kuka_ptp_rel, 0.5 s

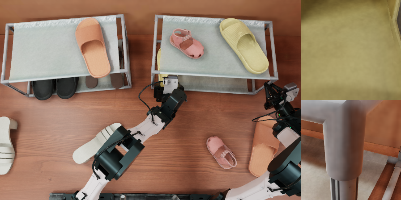R joints -42 125 66 42 -63 -15, 464 -471 126, 92 37 -13, 37 -93 -1, 12. L joints -43 136 85 13 -32 -22, 497 -74 37, 85 -6 -52, -6 -100 1, 80. Camera 152 6 969, 28 0 -96, 1 -100 0

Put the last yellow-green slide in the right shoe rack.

R: PTP_REL {A1 0.03, A2 0.04, A3 -0.23, A4 -0.24, A5 0.19, A6 -0.28}
R: GRIP(45.3)
L: PTP_REL {A1 0.03, A2 0.07, A3 -0.20, A4 -0.13, A5 -0.44, A6 0.04}
L: GRIP(93.2)
